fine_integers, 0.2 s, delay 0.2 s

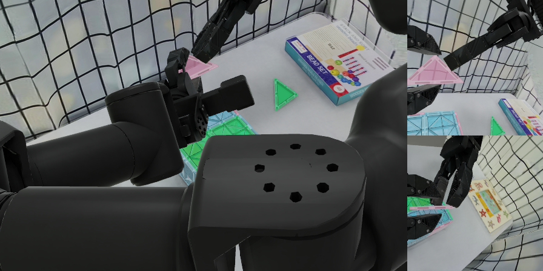R 509 -29 227, -8 74 -67, 85 -30 -43, 29. L 499 5 211, 73 -60 -32, -48 -12 -87, 54. Camera -108 381 872, 53 -36 -77, -56 -83 0
50942,-2900,22651,-20228,-11911,-4308,2862,49855,485,21145,-14219,18753,-16396,5382

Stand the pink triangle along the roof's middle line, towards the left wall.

50604,-1647,21384,-20163,-11832,-4203,0,49855,475,21156,-14220,18753,-16395,4332
